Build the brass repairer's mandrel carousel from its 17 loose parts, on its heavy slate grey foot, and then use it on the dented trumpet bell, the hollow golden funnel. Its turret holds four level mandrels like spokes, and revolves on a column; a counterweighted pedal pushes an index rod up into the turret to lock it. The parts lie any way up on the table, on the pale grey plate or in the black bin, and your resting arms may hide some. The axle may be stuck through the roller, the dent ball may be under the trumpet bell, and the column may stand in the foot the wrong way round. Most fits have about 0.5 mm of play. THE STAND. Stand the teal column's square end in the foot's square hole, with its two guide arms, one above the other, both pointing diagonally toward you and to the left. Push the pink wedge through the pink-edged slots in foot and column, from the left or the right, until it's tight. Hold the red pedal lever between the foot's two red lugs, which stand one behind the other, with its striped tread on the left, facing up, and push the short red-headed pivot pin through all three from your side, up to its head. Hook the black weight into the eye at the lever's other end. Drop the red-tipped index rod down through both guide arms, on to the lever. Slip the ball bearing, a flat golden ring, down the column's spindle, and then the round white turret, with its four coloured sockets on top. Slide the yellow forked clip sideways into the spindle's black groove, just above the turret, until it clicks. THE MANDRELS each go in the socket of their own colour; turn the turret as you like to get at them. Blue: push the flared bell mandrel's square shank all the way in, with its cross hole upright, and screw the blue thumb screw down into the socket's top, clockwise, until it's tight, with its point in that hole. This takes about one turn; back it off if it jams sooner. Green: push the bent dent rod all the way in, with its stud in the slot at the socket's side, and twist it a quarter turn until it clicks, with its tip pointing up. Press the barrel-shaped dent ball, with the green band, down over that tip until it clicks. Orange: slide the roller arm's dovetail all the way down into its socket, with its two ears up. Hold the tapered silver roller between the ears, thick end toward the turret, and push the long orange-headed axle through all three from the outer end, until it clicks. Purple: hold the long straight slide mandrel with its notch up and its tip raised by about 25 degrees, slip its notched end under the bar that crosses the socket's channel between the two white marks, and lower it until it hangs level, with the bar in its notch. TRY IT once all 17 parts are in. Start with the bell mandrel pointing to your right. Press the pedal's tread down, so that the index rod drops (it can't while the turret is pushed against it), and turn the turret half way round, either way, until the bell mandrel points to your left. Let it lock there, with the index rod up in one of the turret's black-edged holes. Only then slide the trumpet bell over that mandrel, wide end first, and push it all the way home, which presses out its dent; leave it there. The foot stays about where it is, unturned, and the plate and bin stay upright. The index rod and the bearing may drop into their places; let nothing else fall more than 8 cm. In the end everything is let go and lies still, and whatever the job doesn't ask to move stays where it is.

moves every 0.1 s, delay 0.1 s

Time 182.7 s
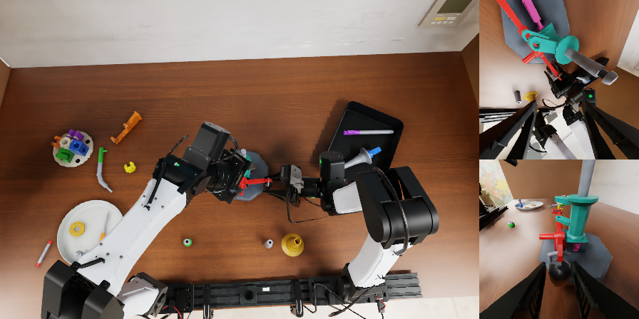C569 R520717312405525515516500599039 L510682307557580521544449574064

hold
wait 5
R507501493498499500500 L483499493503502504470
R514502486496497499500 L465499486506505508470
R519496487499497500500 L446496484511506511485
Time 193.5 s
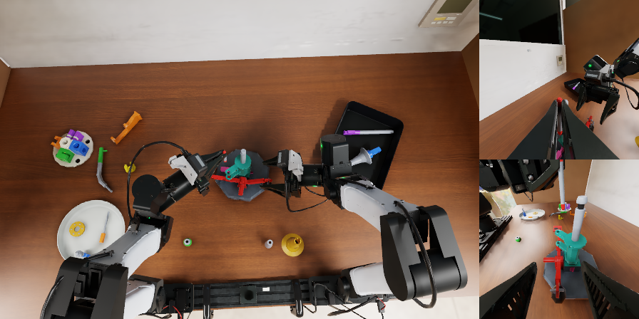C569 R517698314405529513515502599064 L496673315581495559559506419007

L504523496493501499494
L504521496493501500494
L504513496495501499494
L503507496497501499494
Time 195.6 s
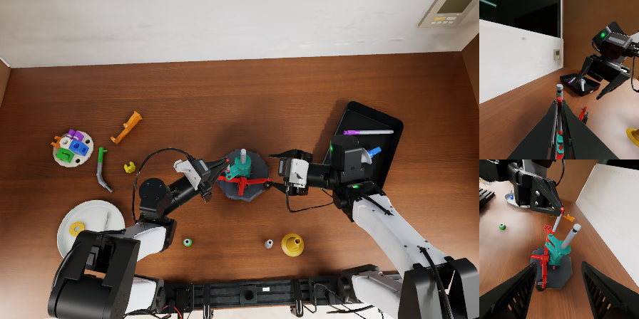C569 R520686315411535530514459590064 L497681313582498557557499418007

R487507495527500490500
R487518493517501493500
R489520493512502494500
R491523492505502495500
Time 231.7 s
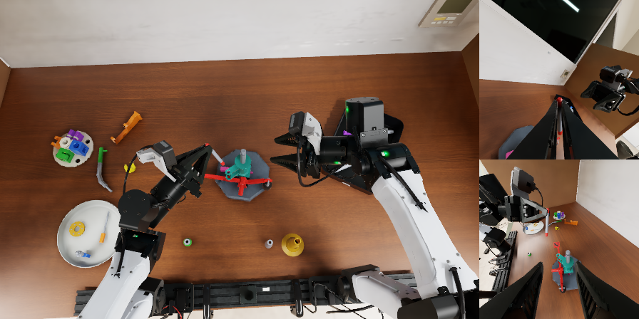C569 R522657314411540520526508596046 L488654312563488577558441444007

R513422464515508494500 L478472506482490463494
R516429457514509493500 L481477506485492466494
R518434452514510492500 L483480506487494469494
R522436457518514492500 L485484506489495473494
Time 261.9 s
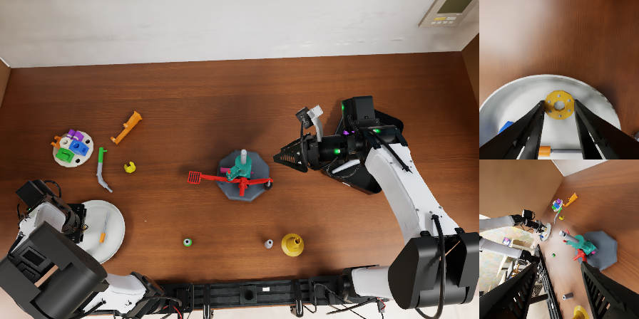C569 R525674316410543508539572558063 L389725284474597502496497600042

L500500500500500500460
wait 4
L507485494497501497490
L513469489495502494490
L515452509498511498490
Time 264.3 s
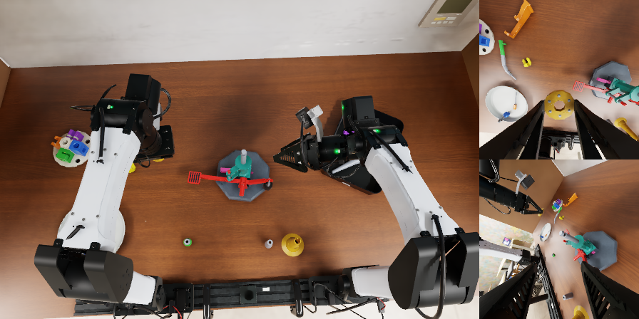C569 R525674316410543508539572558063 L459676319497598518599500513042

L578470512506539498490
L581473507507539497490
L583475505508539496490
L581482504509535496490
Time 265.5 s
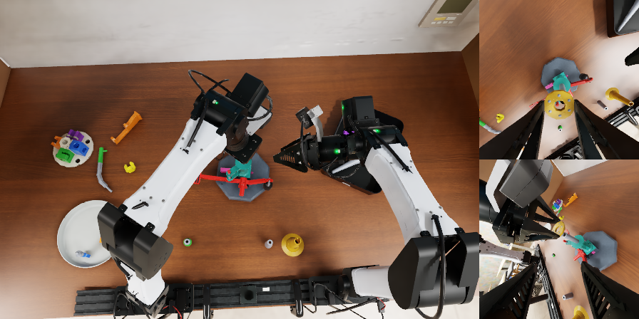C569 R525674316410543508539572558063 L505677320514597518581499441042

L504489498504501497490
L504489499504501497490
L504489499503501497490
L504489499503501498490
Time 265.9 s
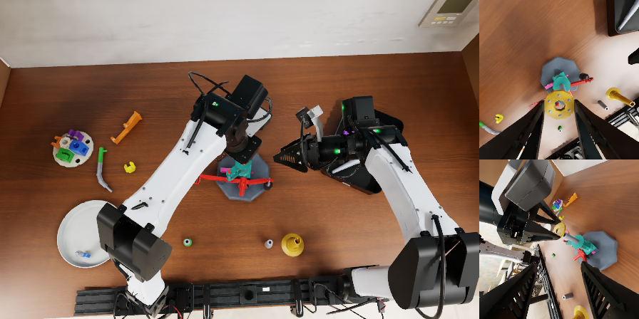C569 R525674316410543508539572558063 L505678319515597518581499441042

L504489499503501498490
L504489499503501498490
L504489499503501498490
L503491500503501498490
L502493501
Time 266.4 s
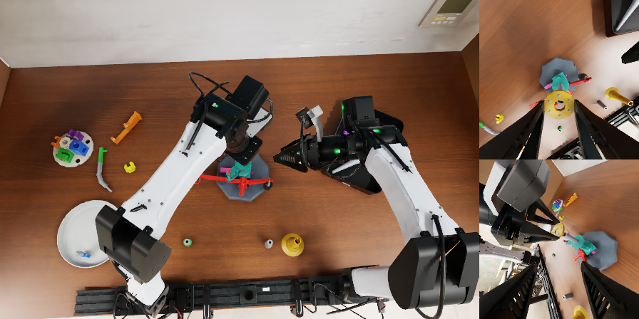C569 R525674316410543508539572558063 L506676319515597519580499440042

L501496502
L501499502
L501499502
L501499501
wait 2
L502502501
L503505501499500500490
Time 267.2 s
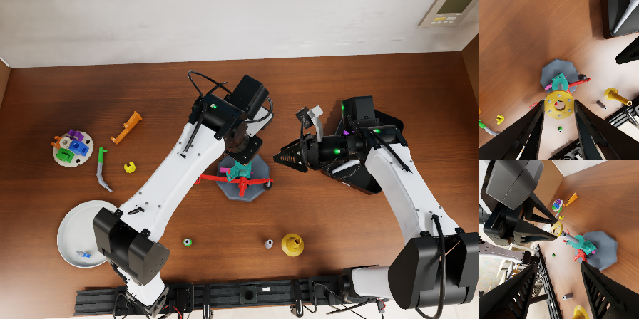C569 R525674316410543508539572558063 L506675319517596520580499440042

L503508500
L503508500
L502508499497500501490
L500509499497500502490
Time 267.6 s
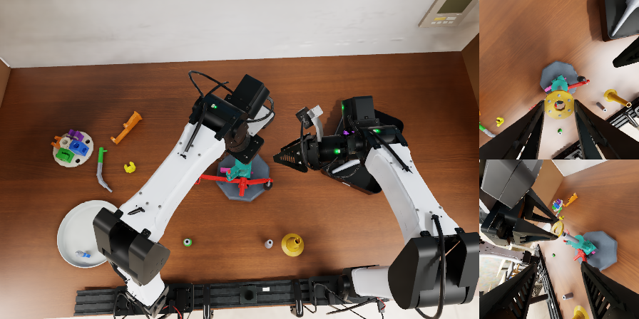C569 R525674316410543508539572558063 L507675320518596521580499440042

L500508499497499502490
L500509499497499502490
L500508499497499502490
L500508500497500502490
L500507501
L500506501
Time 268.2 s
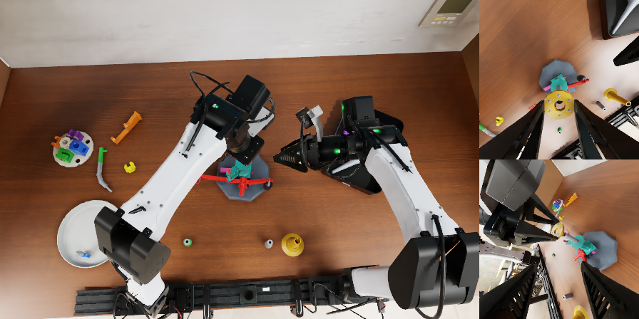C569 R525674316410543508539572558063 L507676319517597520580499439042

L500502500
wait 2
L500502500
L499504500499500501490
L499504500
L499504500
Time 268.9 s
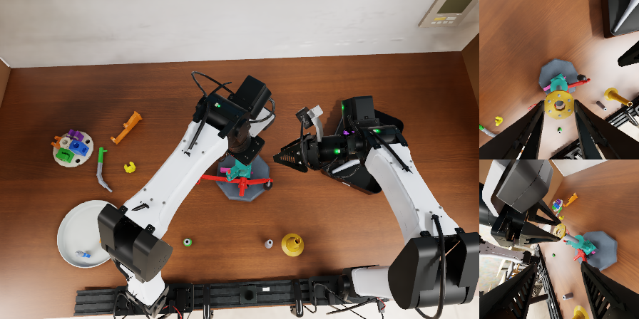C569 R525674316410543508539572558063 L507677319516597519580498439042

L499502500
hold
L498502499499500501490
L498503499499500502490
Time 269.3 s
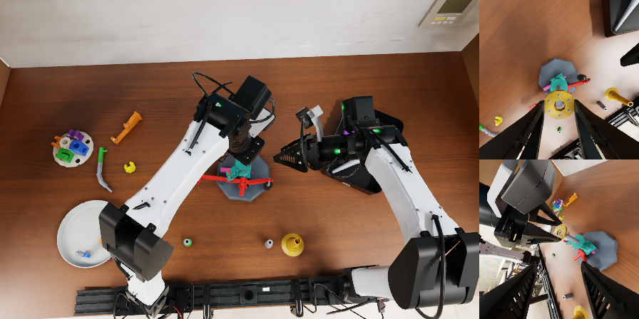C569 R525674316410543508539572558063 L507678319516597518580498439042

L499502500
L500500501501500500490
L500499501
hold
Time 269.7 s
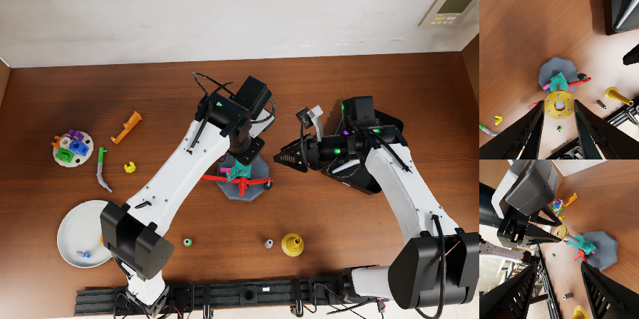C569 R525674316410543508539572558063 L507678319515597517580498439042

hold
hold
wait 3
L498499499
L497499498
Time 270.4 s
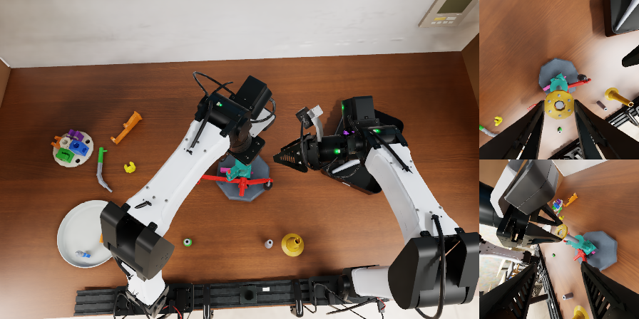C569 R525674316410543508539572558063 L507678319515597517580498439042

L498499498
L499500499
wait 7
L500498499
L500498499
L500498500
L499498500
hold
hold
hold
L499501500
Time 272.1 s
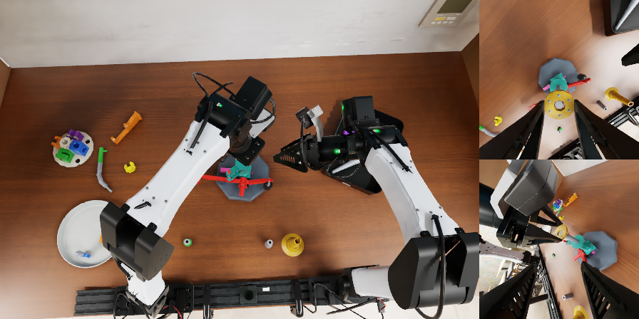C569 R525674316410543508539572558063 L507678319515597517579498439042

L499502500
L499503500
L499503501
L499503501
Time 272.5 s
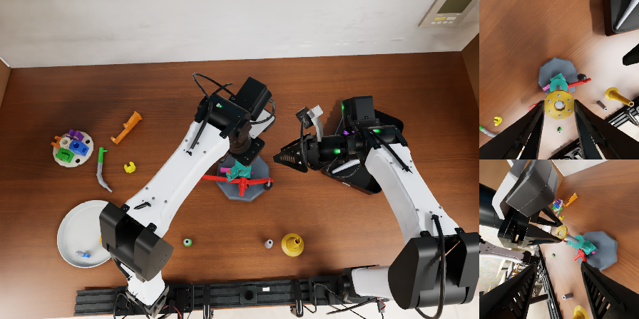C569 R525674316410543508539572558063 L507679319515597518579498439042

L499503501
L499503501
L499503500
L499502500
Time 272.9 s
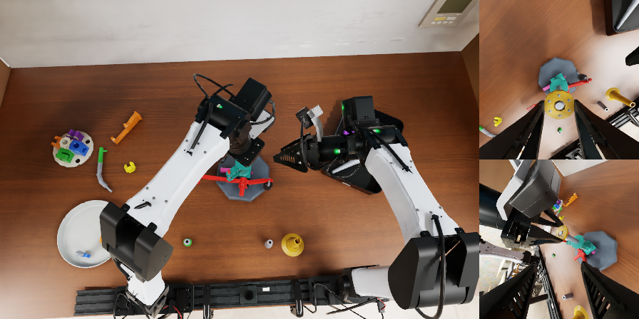C569 R525674316410543508539572558063 L507679319515597518580499439042

hold
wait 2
L499501501
L499502501
L499503501
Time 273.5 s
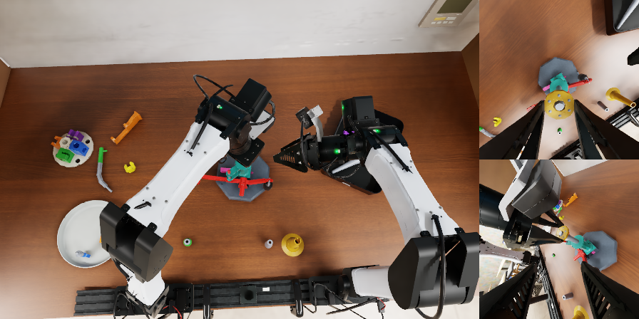C569 R525674316410543508539572558063 L507680319515597518580499439042

L499504501
L499503501
L499501501
L499500501
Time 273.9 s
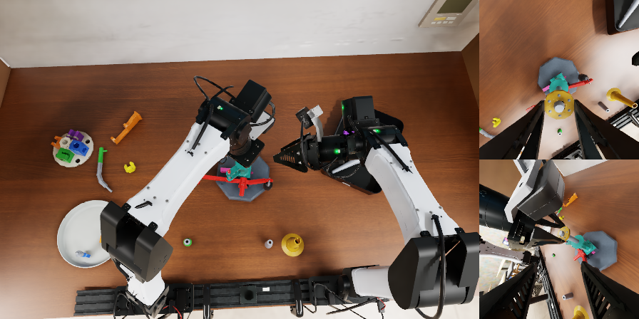C569 R525674316410543508539572558063 L507681319515597518580499439042

hold
L499500501500500500522
L500500500500500500522
L500500500500500500519
hold
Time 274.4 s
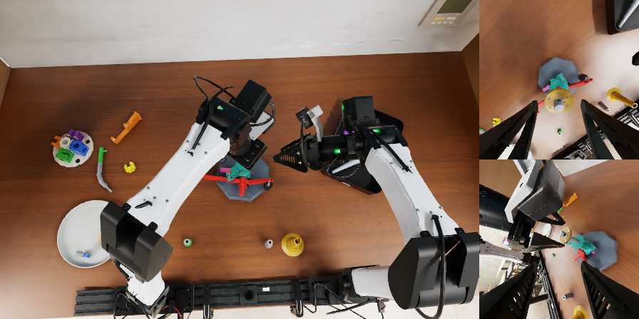C569 R525674316410543508539572558063 L507681319515597518580499439062

hold
hold
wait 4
R498508502508503491460 L498484495499503500500
R495516504515505481460 L496467489499506500500
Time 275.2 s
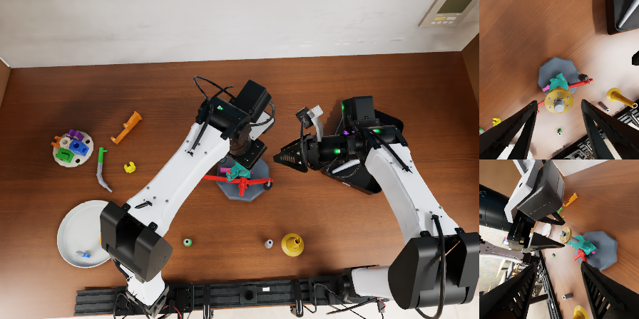C569 R526674317410543509540570559052 L507681319515597517579499439062

R491521495518507477460 L487460511504504496500
R487524489518508476476 L480462536510502491500
R487527486517510480493 L465469536511498491500
R488527487516511483500 L459473527512496492500
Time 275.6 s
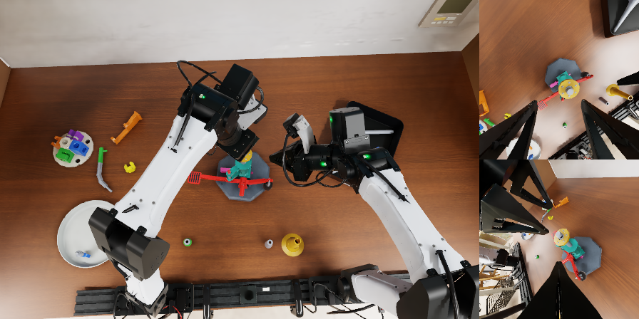C569 R521677315419554524551545573000 L500671323517596521579499439062

R490527490512511488500 L468473509511497493500
R491525493509510491500 L474476495510497493500
R491522501504509493500 L481489489505497495500
R490519507501507494500 L483502488501496496500
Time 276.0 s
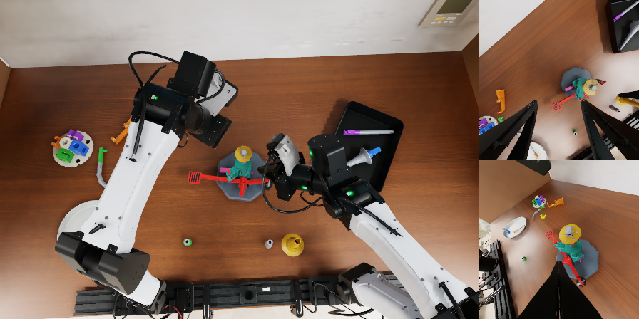C569 R515682310426555537558526577000 L488661327522590537583503444062

R491514514499505495500 L490508493498498498500
R491515517497504496500 L496509497497499499500
R493508514498503497500 L501506500497500498500
R494498511 L502505500
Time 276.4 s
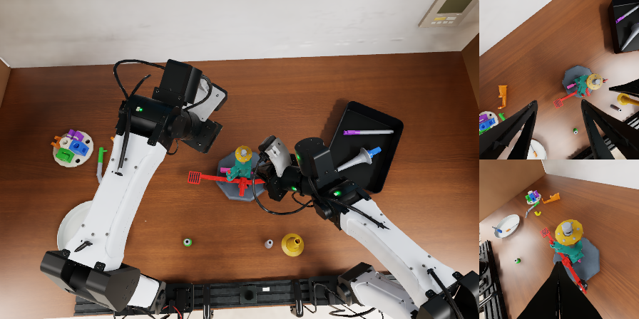C569 R512688312429559539562525574000 L484661325522589539584503446062

R495492509 L502505500
R496493508 L502505500
R496494508 L501505500
R497496506 L501505500
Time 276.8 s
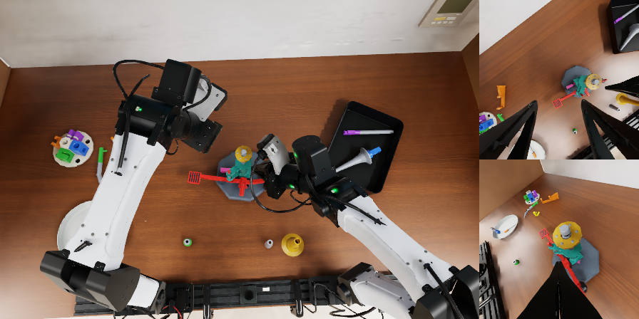C569 R512688313430559539563525574000 L484661325523589538584501446062

R498498504 L501505500
R499499502 L500504501
L500504501
L500503501
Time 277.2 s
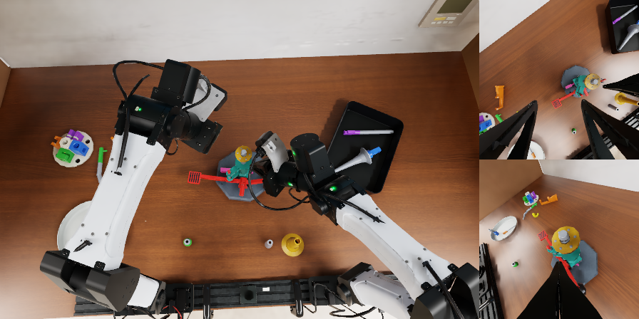C569 R511687315431559540563524574000 L485661325524589538584500446062

L500503501
L500503501
hold
hold
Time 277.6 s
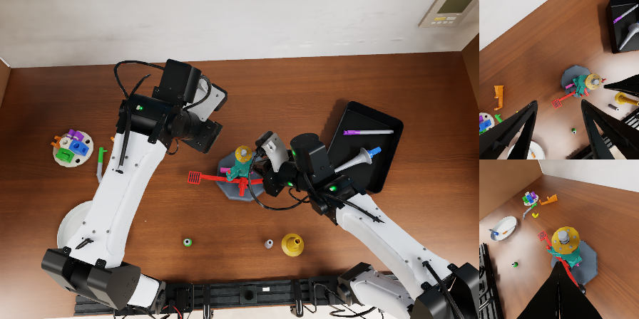C569 R511687315431559541563524574000 L485662325524590537584500446062

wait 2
R499499501498501496500
R498499503496502491500
R498498504496502488500
R499498507497503487500
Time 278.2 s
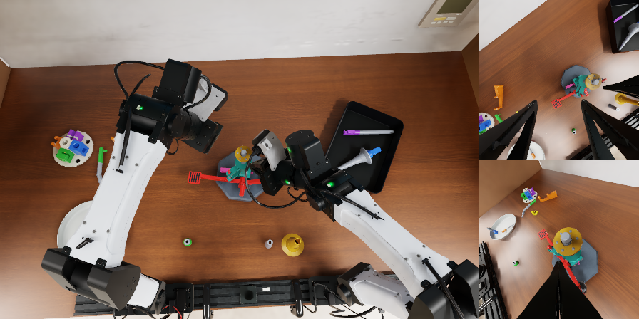C569 R510686315434565538565523573000 L485662325524590537584500446062

R501500506499503491500
R501501506501502495500
R503503503500501497500
R502503502
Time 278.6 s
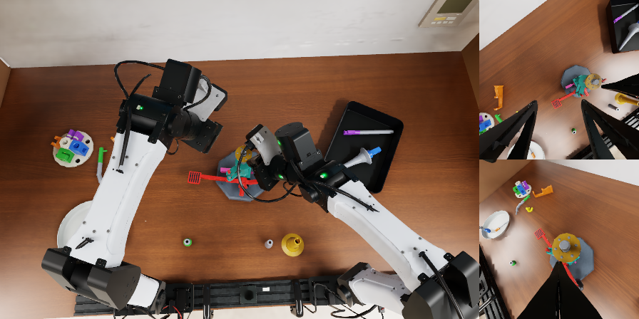C569 R509685316440570538568519571000 L485662325524590537584500446062

R501503502
R501503501
R502503500
R502503500
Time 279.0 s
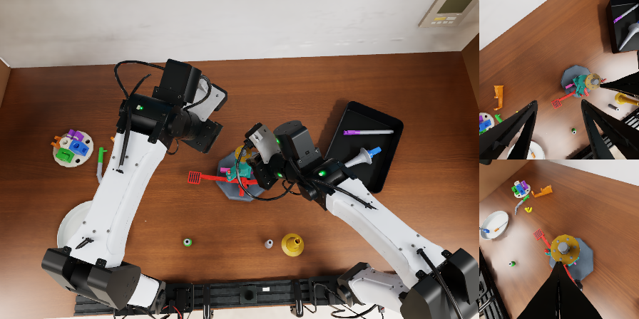C569 R509685317440570538568519571000 L485662325524590537584500446062

R502503500
R503503500
R503503499
R502503500
R502503500
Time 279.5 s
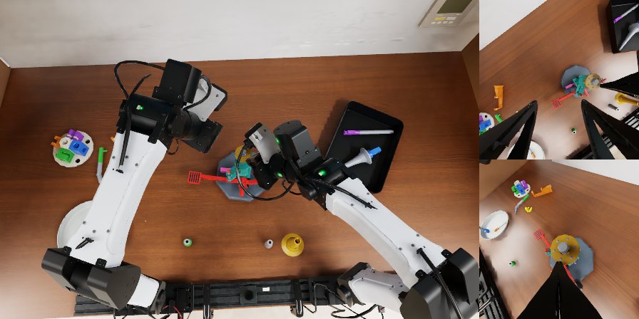C569 R509685317440571538568519571000 L485662325524590537584500446062

R502503500
R502502500
R502502500
R501502500
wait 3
R500499500
R500497500
R500495500
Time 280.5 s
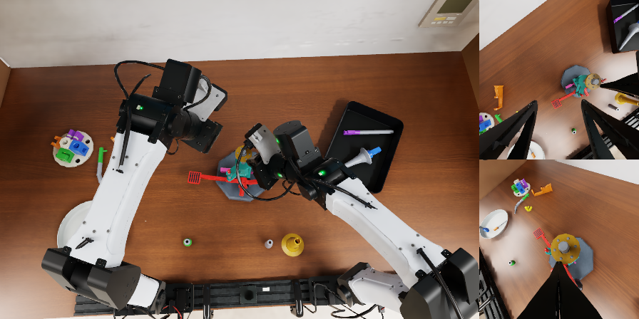C569 R509686317441571538568519571000 L485662325524590537584500446062

R499493501
R499491502
R498489502
R498487502
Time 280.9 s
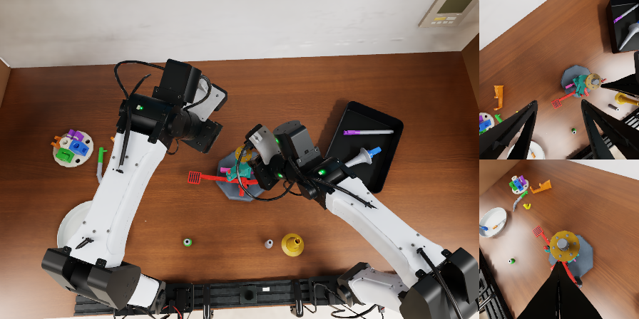C569 R510686316442573537568519570000 L485662325524590537584500446062

R498486502502500502500
R498487503503500502500
R497489502503500502500
R498493501502500502500
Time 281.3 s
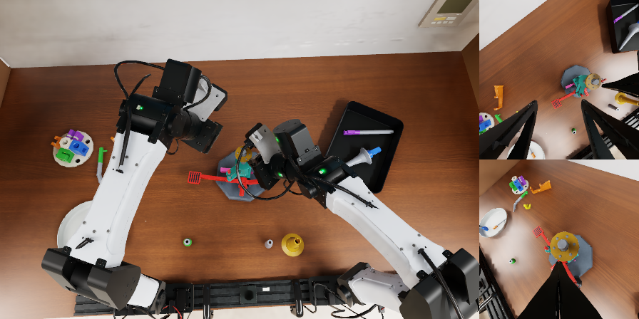C569 R510685316442573537569519570000 L485662325524590537584500446062

R499496500502500502500
R500498499502500502500
R501501497
R503504494
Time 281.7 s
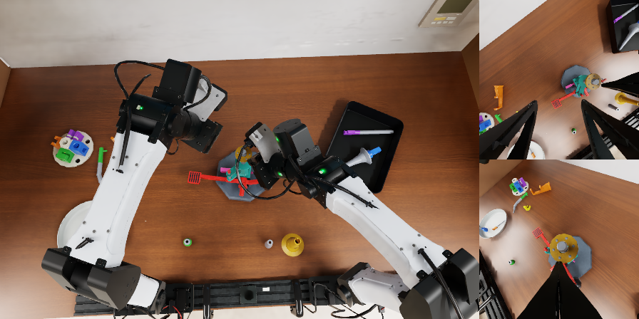C569 R510685317442572538569518570000 L485662325524590537584500446062

R505505491
R505502490
R505502490
R504498493
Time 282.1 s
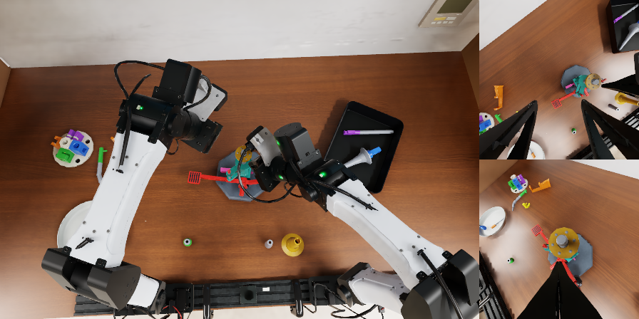C569 R511687315443573537569518570000 L485662325524590537584500446062

R502496495
R501496496
R501497496
R501497496
R501497496
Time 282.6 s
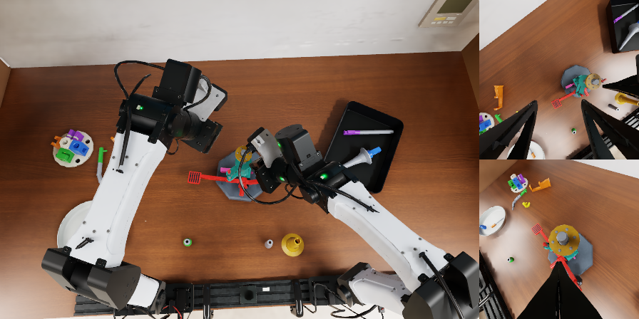C569 R511687315442573538569518570000 L485662325524590537584500446062

R501497497
R500498498
hold
hold
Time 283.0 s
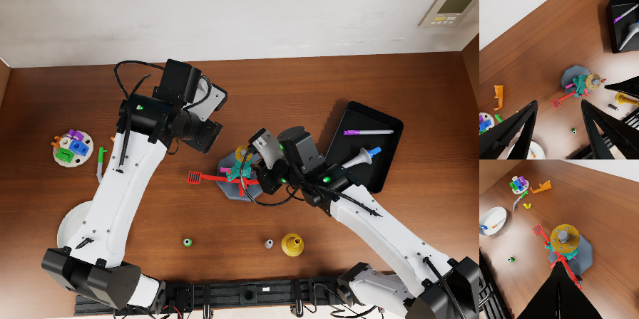C569 R511687314442572539569518571000 L485662325524590537584500446062

hold
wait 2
R509503487498501499500 L513500495499511499460
R519507475496502497500 L525501491497523497460
R527499474497506498500 L536502492497531495460
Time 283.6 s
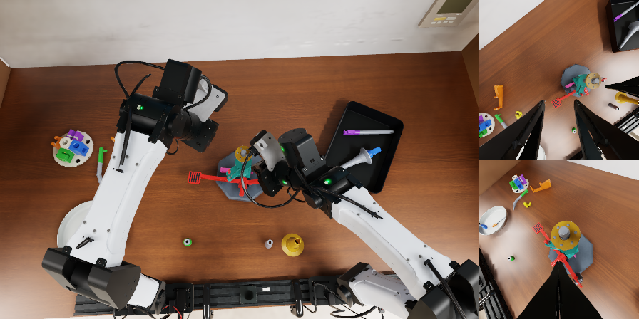C569 R513687312442572538569518570000 L485663324524591534582499443033

R529490481499510499500 L544498496500534491476
R527482492500512500500 L548496498502535489492
R525480499500513499500 L549497499503534489500
R520479506501513500500 L545503501504530489500
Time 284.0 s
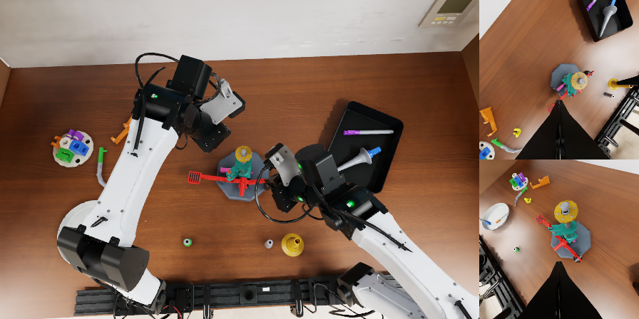C569 R521684303445573540573519566000 L494667324537590522563493423000

R515473511504512501500 L541508501504526490500
R509474512504509502500 L531513500503519492500
R506480511503506502500 L523520496501514494500
R504488509502504501500 L514525490498509496500
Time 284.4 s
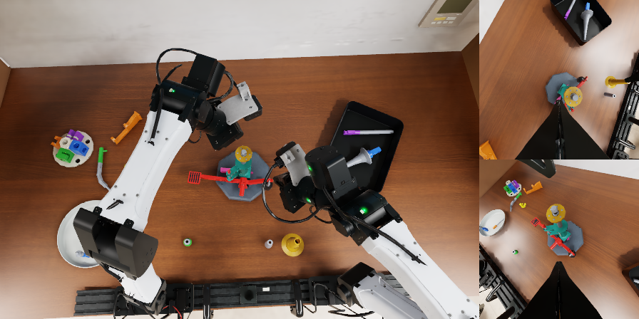C569 R525679304448572546578518560000 L502671326547587516545492411000

R503490508501503500500 L510526486495507498500
R502490507501503500500 L509514488496505498500
R502490507501503500500 L509503492499504497500
R501492506 L510499495500504497500
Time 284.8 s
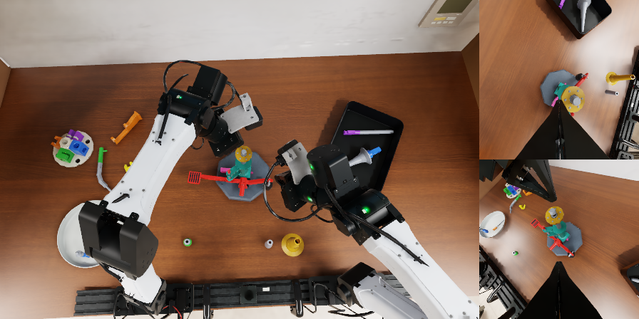C569 R525678304448572547579518559000 L502679324547588511542489410000

R501498504 L510498494500504497500
R501500502 L510497494500504497500
L510497494500504497500
L508498495500503497500
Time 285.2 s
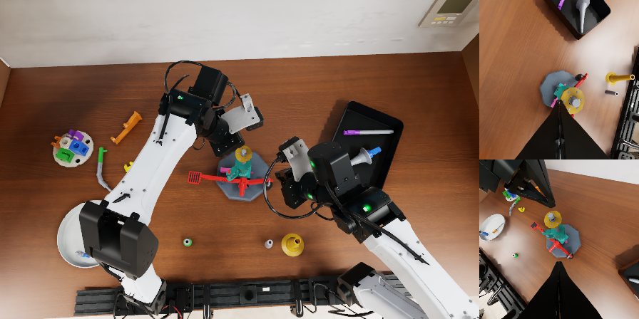C569 R526677306449572548580518558000 L503679324547587510540489409000

L504498497
L502498498
L501497499
L500498500
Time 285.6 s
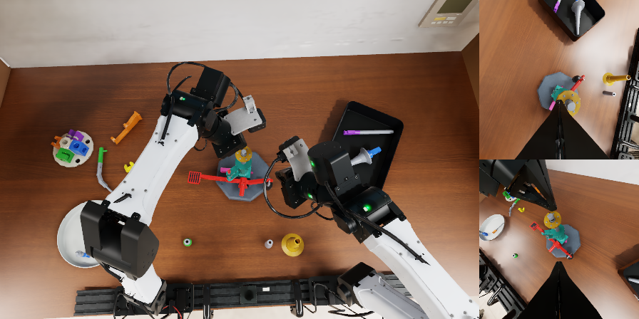C569 R526676306449572548580518558000 L505679323549586509538487409000

L500498500
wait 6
L500501500
L500504501
L500504500
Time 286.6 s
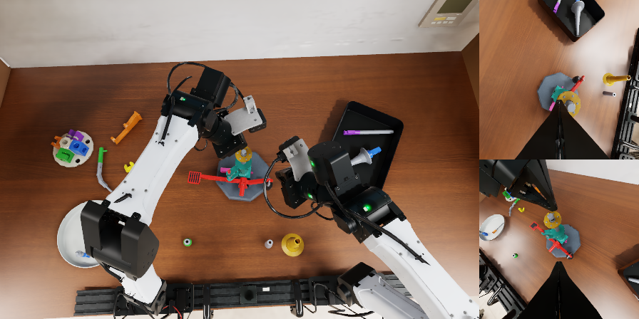C569 R526676306449572548580518558000 L505679323550586509538487408000

L499502500
L499502500
L499502500
L499502500
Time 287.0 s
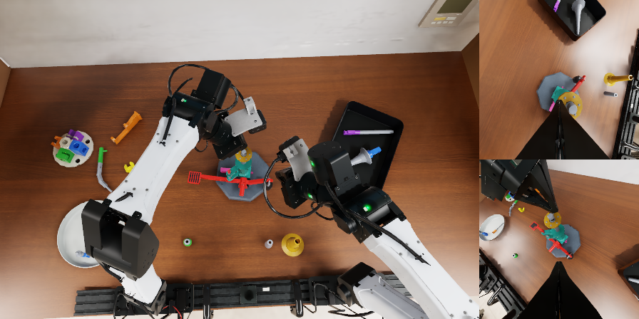C569 R526676306449572548580518558000 L505681323550586509538487408000

L499501500
L499501500
L499501500
L499501500
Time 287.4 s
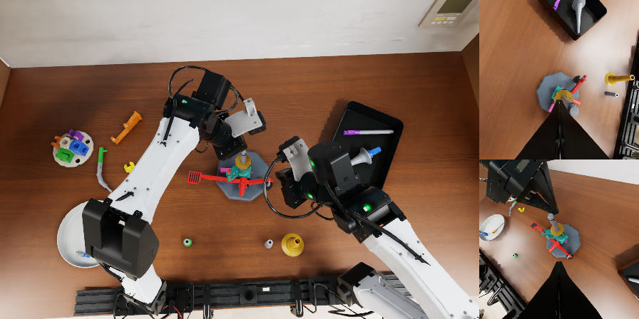C569 R526676306449572548580518558000 L505682323550586509538487408000

hold
hold
L499498500
L499498500
hold
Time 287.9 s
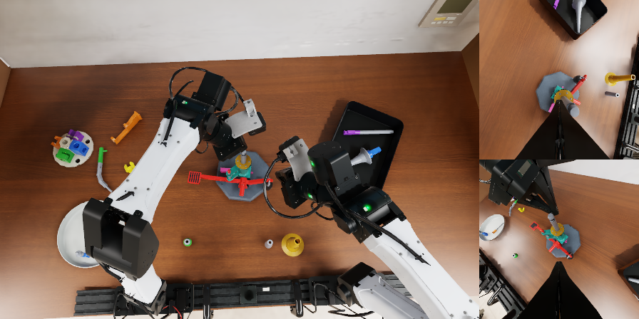C569 R526676306449572548580518558000 L505683323550586509538487408000

hold
hold
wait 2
L498486495499501501500
L496471490496502502500
